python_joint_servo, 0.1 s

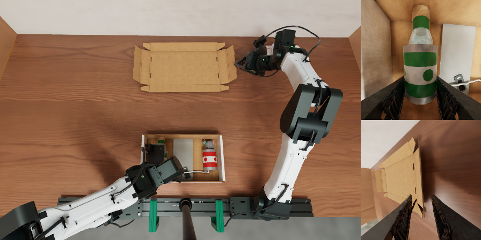R joints -9 140 113 -41 -39 7, 557 -233 69, 39 57 -72, 0 -79 -62, 38. L joints -61 69 25 -31 -14 -60, 140 94 34, 34 -10 -93, 1 -99 11, 52. Camera 65 30 790, 32 -1 -95, 0 -100 1
right.servo_j([-0.153, 2.443, 1.969, -0.713, -0.681, 0.117])
right.gripper.move(0.038)
left.servo_j([-1.073, 1.196, 0.436, -0.534, -0.249, -1.048])
left.gripper.move(0.052)

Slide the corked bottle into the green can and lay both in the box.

right.gripper.move(0.037)
left.servo_j([-1.048, 1.206, 0.431, -0.524, -0.238, -1.019])
left.gripper.move(0.040)
